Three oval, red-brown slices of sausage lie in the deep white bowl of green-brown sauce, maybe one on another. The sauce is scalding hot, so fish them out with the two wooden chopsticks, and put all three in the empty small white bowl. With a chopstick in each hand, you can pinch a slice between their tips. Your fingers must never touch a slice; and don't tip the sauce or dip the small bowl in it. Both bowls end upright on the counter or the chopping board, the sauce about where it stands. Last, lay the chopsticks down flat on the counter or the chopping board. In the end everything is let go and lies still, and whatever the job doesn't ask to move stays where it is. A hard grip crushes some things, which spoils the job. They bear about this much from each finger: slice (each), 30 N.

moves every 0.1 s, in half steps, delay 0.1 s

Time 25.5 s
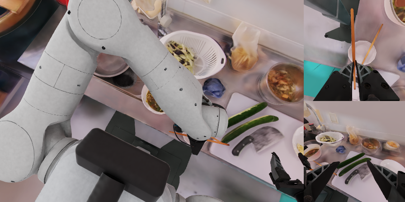C575 R601637245508558581600500491082e539641157 L542673256517597485515512598006e475568306

L510486494492466510494
L509486495494464510494
L508486493494464510494
L507486491494464510494
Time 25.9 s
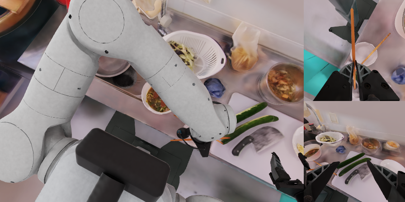C575 R601637245508558581600500491082e539641157 L542671255514598484491518598006e477567304

L507486491494464510494e503506501
L504484491493466511494e500510504
L501484486490466511494
L500486488492464510494
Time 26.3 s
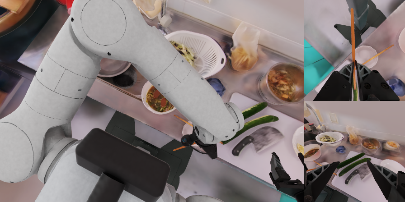C575 R601637245508558581600500491082e539641157 L543668252510598482464521591006e478567303

L497486488493464511494
L495484487494466513494
L492484486494466513494e498514508
L488486484494466513494e495518515
